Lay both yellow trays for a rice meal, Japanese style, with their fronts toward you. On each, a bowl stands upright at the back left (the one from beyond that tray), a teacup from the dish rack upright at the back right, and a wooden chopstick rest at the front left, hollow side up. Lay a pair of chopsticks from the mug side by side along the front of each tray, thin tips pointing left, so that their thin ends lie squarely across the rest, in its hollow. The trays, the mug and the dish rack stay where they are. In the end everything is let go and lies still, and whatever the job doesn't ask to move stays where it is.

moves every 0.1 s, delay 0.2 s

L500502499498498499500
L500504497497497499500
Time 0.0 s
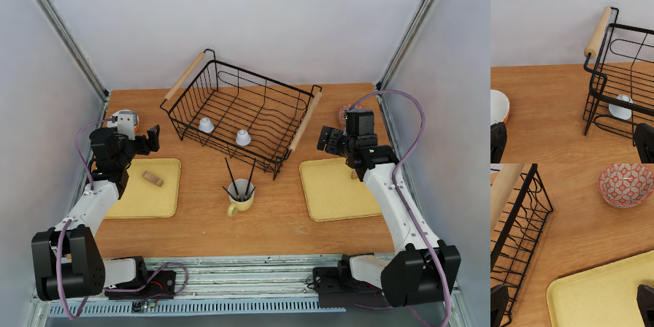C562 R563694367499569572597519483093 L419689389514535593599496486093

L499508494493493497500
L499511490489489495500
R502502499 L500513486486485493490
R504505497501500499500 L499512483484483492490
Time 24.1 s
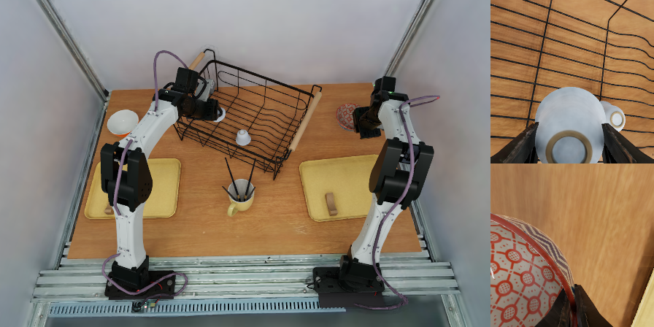C562 R588722396496594534513534407004 L474709413542579544590470468044

R478470462506481499497 L537432480516508467490
R478475461506481499497 L536435479516509468490
R478480461505481499497 L535436478516509468490
R478484462505481499497 L533436478516509468490
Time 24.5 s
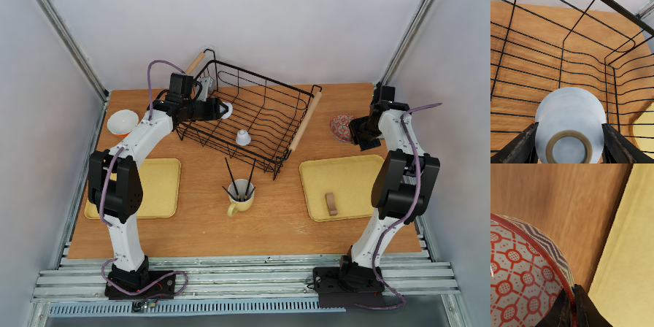C562 R582719383491595531526532409004 L481698409561562549579452463044

R478487463505481499497 L531435476516509468490
R479490463505481500497 L529434474516509468490
R479493464505481500497 L527433473517509467490
R480498467506481500497 L524433472517509468490
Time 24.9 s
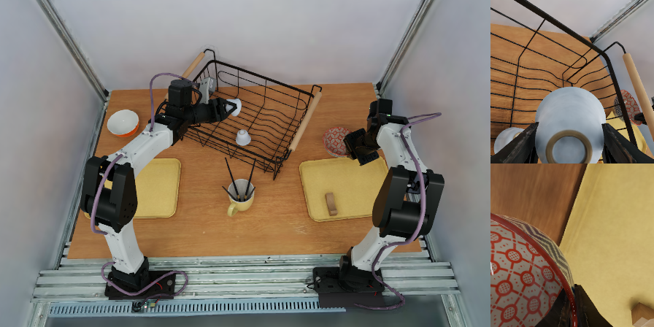C562 R576719369487595528540531414004 L490688405576540552564437455044

R480503469506481500497 L522433471518509468490
R486500482506486500497 L515442476515507476490
R489502490507487501497 L512444475515506477490
R492503496508489501497 L510449476513506478490
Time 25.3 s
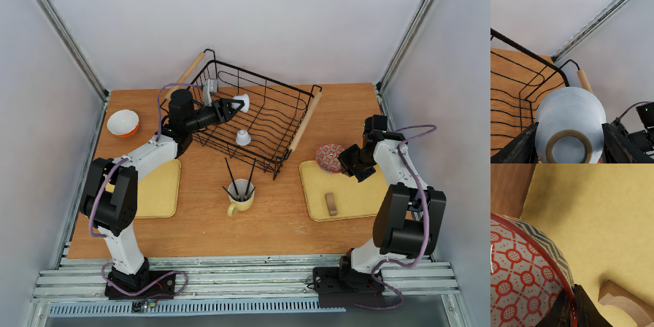C562 R571723356483596523552529420004 L497678400585514551544428446044

R493502497507490501497 L508459478511505482490
R494501499507492501497 L508464479510505483490
R496498505508493501497 L507470481509504484490
R496497505508495501497 L505479485506503488490
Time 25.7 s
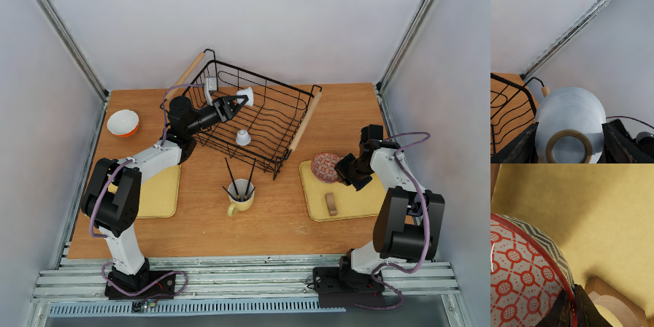C562 R569727351481596521558529424004 L500666396588494548529427438044

R497497505507495501497 L505486487505503489490
R497498505506496501497 L504488489504502490490
R497499505506496501497 L503490491503501492490
R497501505506497501497 L502493492502500494490
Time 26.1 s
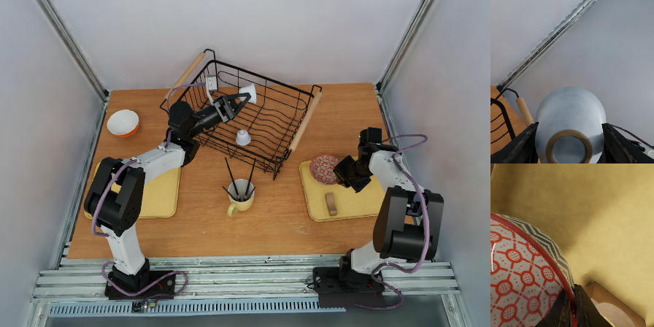C562 R569730351480595523560530426004 L502660392588482544519429432044

R497501504505497501497 L501494494501500496490
R497501505505497501497 L500496495501499497490
R497501505505497501497 L499498496
R498501505504497502497 L500499496
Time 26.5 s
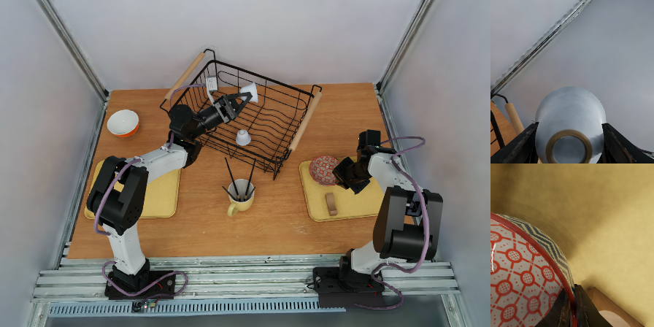C562 R569732351481595524561531427004 L503658391588477542515430431044

R498501504503497502497 L500500496
R498498504503497502497 L500499496
R498498503503498501497 L499497497
R499497502503498501497 L499496498
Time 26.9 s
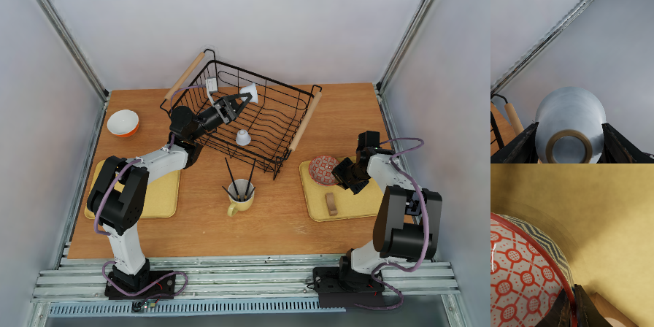C562 R569733352480595525561532428004 L503658391587476543515429431044

R499498501502498501497 L499496499
R499497501502498501497 L499497499
R499498501 L499497499
R499497501 L499497499
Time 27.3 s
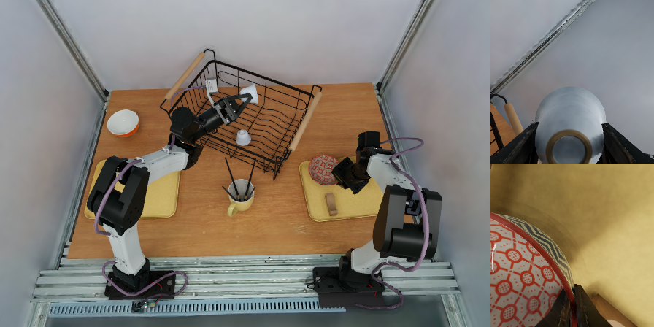C562 R569733352480595526561533428004 L503658391587475543514429431044

R499498501 L499497499
R500498501 L499497499
R500498501 L499497499
R500497501 L500498499
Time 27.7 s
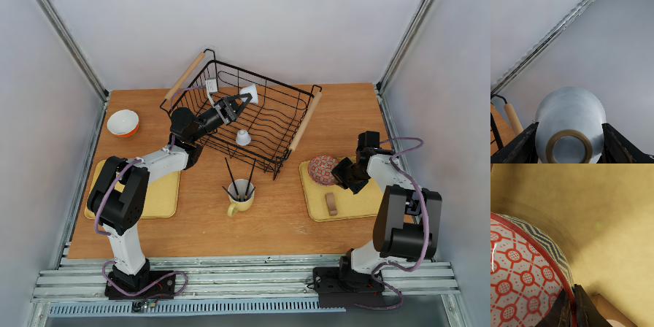C562 R568733352479594526562533429004 L503658391587475543514429431044

R500497501 L500497499
R501498501 L499498499
R501498501 L500497499
R501498501 L500498499
R500498501 L500498499
R500498501
hold
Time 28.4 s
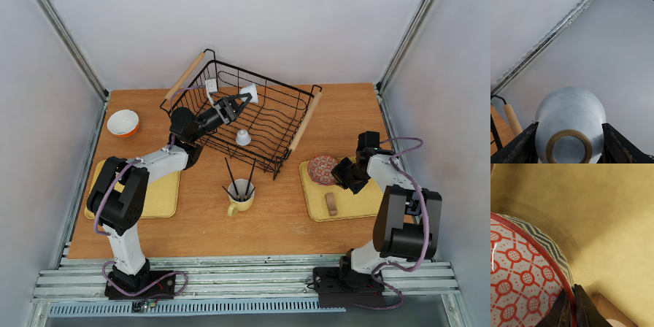C562 R568733352478594526562534430004 L503658390587475543514430431044

hold
hold
hold
R500499500500500500525
R500499500500500500525
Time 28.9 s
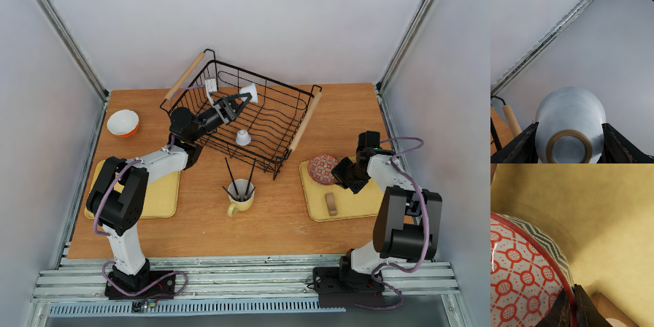C562 R568732352478594526562534430004 L502657390587475543514430430044

R501495499500500500521
R502492497
R501479497498500502500
R501466497498500504500
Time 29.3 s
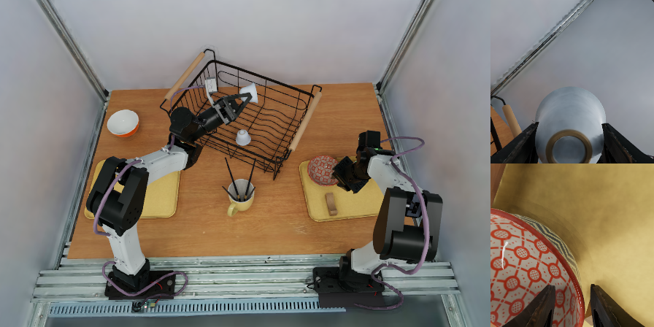C562 R568731353478593528562536431027 L502657390587475543514430430044

R495451503497499510510
R488443505496499515510
R476441509493497520519
R467446510491497524513
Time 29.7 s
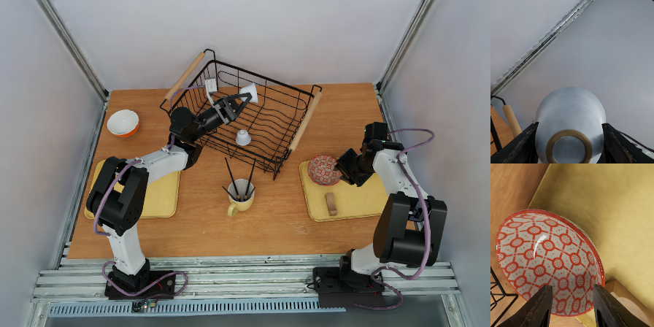C562 R568720356474591532560541432034 L503657390587475543514430430043

R459454511487496527521
R455457512486497528513
R449455515486497529521
R447453517487497530513
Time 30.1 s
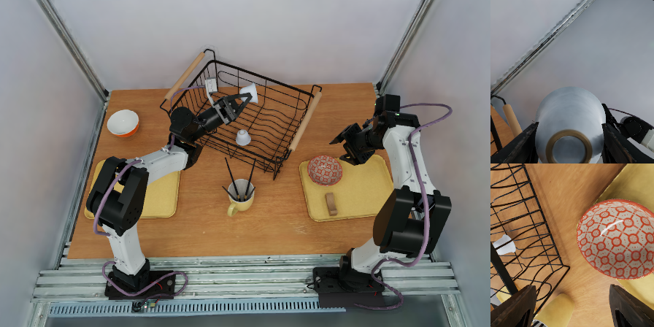C562 R561699365456583533554554435057 L503657390587475543514429431043

R446453519487497530516
R446455520487498530508
R443457520487498530505
R442457520487498530500
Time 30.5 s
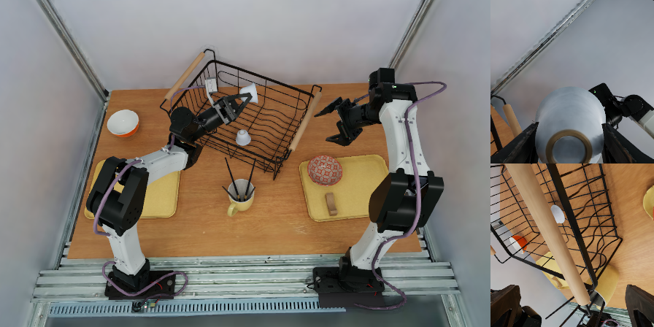C562 R548682374435570529542565436079 L503657390587475543514429431043

R439459520487497529500
R438461521488497529500
R447473515488498524500
R459483511490499519500
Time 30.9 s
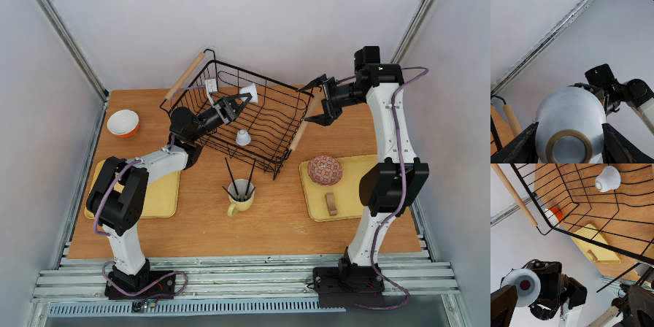C562 R530666383417550523525571435081 L503657390587475543514429431043

R471489509492500513500
R479495509494500510500
R482499506494500508500
R483501504495499506500
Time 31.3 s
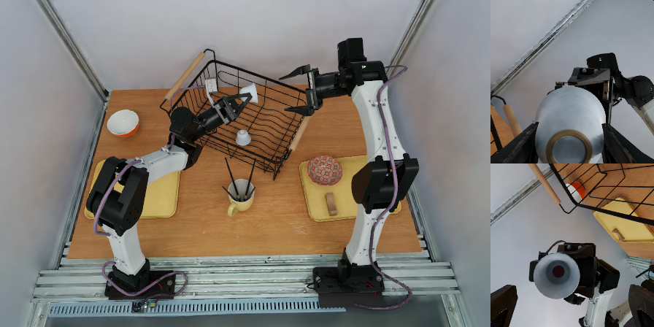C562 R521660385411540521516571432081 L503657390587475543514429431043

R487501502496499505500
R487498500497499504500
R487499499497499504500
R486499498497499503500
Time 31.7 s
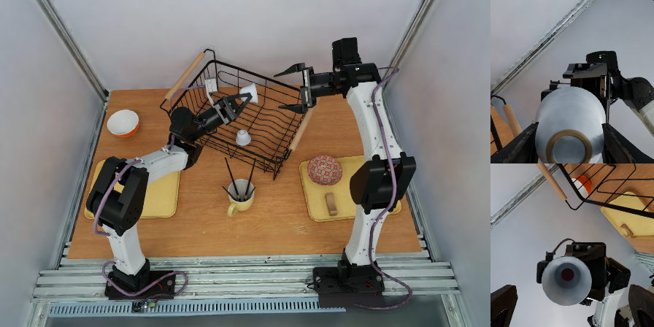C562 R517660387409536520512570430081 L503657390587475543514429431043

R487498496498498503500
R490496496498498502500
R493497496
R495498496
